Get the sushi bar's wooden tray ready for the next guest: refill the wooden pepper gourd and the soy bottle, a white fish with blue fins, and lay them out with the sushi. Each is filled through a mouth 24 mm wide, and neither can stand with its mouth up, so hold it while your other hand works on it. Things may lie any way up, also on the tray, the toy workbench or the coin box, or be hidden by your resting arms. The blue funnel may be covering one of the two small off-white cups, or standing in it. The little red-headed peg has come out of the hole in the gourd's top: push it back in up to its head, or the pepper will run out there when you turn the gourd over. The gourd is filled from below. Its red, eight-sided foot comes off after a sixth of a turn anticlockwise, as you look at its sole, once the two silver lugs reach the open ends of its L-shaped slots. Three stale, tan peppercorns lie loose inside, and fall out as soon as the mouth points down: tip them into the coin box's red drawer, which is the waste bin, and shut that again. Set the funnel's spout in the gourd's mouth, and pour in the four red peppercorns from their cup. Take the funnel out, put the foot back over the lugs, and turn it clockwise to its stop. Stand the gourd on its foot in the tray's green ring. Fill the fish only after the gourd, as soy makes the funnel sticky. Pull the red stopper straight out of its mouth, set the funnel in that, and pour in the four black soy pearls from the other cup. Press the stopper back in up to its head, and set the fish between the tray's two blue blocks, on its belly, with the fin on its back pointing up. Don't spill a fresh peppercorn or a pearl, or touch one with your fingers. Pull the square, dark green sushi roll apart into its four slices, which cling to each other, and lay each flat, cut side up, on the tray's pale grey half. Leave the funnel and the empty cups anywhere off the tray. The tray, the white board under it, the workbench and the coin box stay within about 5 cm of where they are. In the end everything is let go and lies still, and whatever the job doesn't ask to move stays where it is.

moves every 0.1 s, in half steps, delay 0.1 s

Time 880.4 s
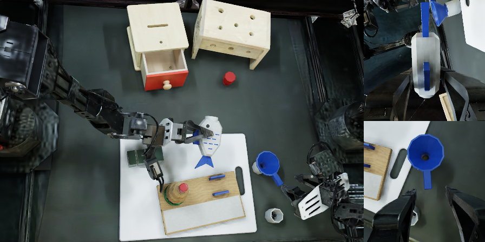C569 R601693277467582547587508548042 L548687307598517502483596523033

R503504482
R501504486
R501504486
R501502488
R501502486
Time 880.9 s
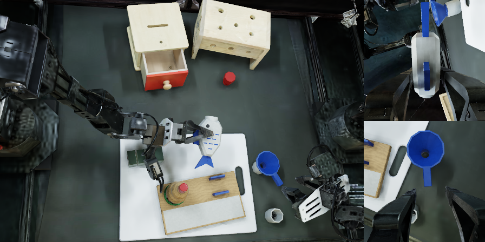C569 R602694276467582547587507548042 L548687307598517502483596523033

R501502490
R500502494
hold
hold
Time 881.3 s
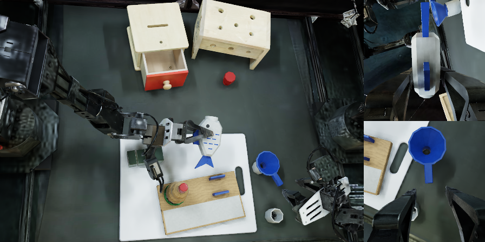C569 R602694275467582547587507549042 L548687307598517502483596523033

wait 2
R496512504502500502500 L509494509508502499490
R493524512504502504500 L520486524516502497490
R486540521506502504500 L529482536528502496490
R484550529506500504500 L535482547537502495490
R484546531 L531482540539504493490
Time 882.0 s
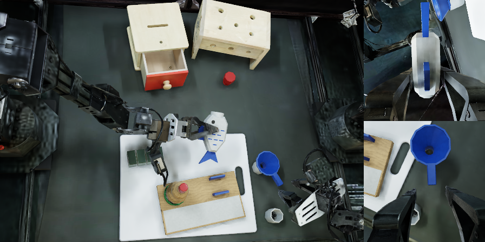C569 R600699275465581547586508551042 L552684311599515501485593535033

R488536531 L527484538541504491490
R492524525 L520492530541504493490
R494518522 L516492523541504491490
R499512516 L513492519541504491490
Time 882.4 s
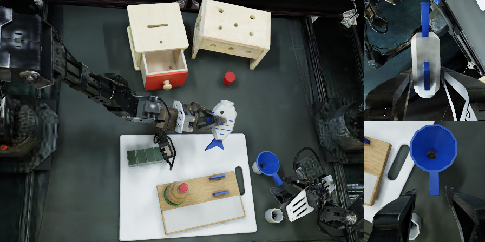C569 R598704278464580547585508551042 L557681318599510501491581557033

R499508514 L511494519541506491490
R501504514 L511494519541506491490
R501504514 L509496519541504491490
R499504514 L507496515541504491490
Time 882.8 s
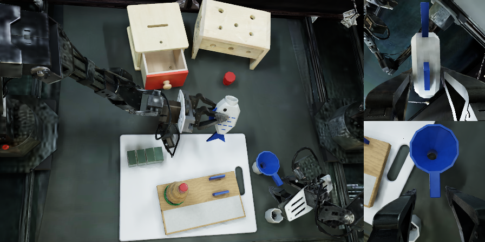C569 R598705278464580547585508551042 L559679321600505499498564577033

R501504514 L507496511541504491490
R501502510502504500465 L505496512541504491490
R500500506500502500465 L505498510541504491490
R502502504500502498479 L507496511541504491490
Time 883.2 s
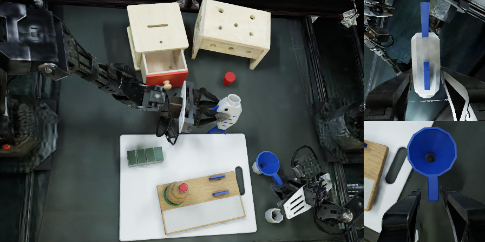C569 R598705279464580548586508550021 L560678323600500496503543590033

R502500504500502498493 L507496511541504491490
R502502502500500498493 L509496513541504491490
R502500502500500500493 L509494511541504491490
L507494511533504492490
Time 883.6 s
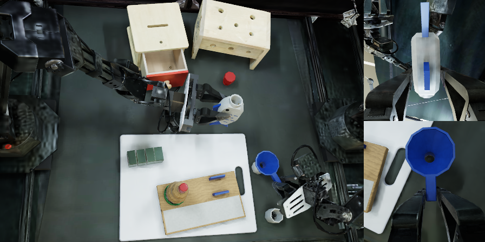C569 R598705280465580549586508550014 L561676324600497492508518598033

L507496509527502494490
R500478500 L504496506516502495490
R500454500 L502498504508500497490
R500436498 L502498504
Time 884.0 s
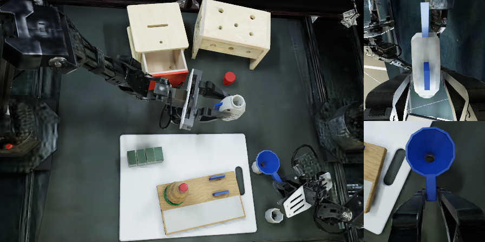C569 R598704280466580550587506550014 L562675325599495489511505599033

R494428494 L500498506
R484432499 L502498504
R473436506
R463430513 L502498504
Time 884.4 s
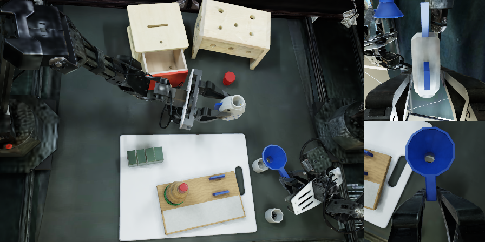C569 R598694282466580550587505550014 L562675325599495489511504599033

R458424521496500502490 L500498502
R458424521 L500500502
R456422521494502504490
R458420523496500504490
